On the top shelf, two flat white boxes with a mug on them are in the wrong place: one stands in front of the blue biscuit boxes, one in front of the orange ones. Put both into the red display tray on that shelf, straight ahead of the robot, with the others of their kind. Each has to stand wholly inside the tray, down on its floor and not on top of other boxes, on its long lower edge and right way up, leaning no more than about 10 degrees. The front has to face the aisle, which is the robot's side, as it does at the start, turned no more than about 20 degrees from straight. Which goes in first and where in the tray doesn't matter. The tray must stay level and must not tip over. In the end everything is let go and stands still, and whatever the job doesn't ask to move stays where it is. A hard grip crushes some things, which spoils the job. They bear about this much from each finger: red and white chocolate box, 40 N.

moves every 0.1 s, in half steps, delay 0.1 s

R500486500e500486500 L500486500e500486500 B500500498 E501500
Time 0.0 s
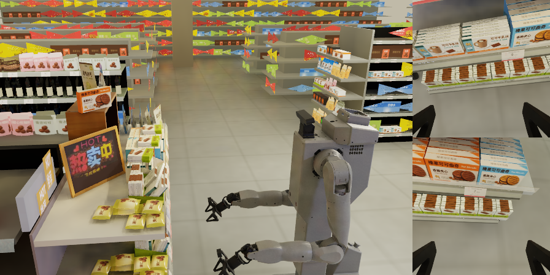C520 R499837789420560503492484598090e651806792 L510836644421560489496513599089e662806661 E500513

R504476496e504472500 L500468494e500472496
R504464496e504460500 L500456494e500460496
R502458496e502456500 L500454496e500454498
R502458496e502454498 L500454496e500454498
R502458496e502454498 L500454494e500454496
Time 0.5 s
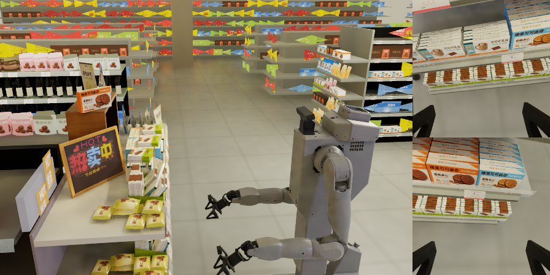C520 R499830789420560503492484598090e651800792 L510829644421560489496513599089e662800661 E500513

R504458496e502454498 L500452494e500454496
R504458498e502454500 L500452496e500454498
R504458496e502454500 L500452496e500454498
R502458496e502456500 L500454496e500454498
R502458496e502456500 L500454496e500454496
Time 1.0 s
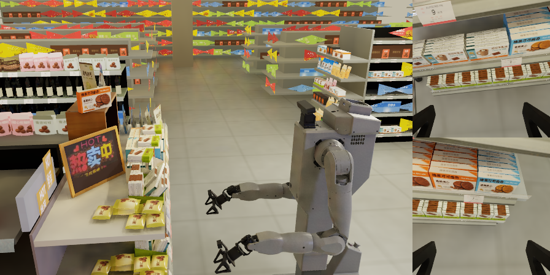C520 R499821789420560503492484598090e651791792 L510821644421560489496513599089e662791661 E500513

R502458498e502456500 L500454496e500454496
R504458496e502456498 L500452496e500454498
R504458496e502454498 L500452498e500454500
R504458496e502454500 L500454498e500454498
R502458498e502454500 L500454498e500454498
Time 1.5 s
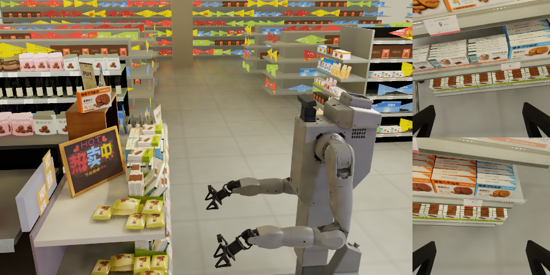C520 R499812789420560503492484598090e651783792 L510812644421560489496513599089e662783661 E500513

R502458496e502456500 L500454498e500454498
R502458496e502456498 L500454498e500454498
R504458496e502456498 L500454496e500454498
R504458496e504454500 L500454496e500454498
R502458498e502454500 L500454498e500454500
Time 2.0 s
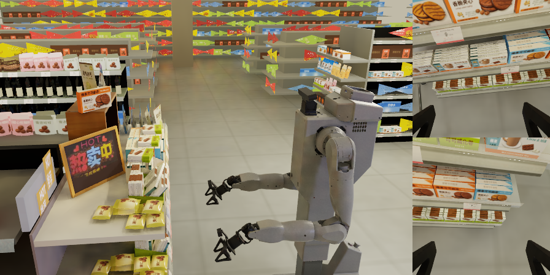C520 R499804789420560503492484598090e651774792 L510803644421560489496513599089e662774661 E500513

R502458496e502454500 L500452498e500454500
R504458496e502456498 L500452498e500454498
R504458496e504456500 L500454498e500456498
R504458496e502456500 L500454498e500454498
R502458498e502454500 L500454498e500454498
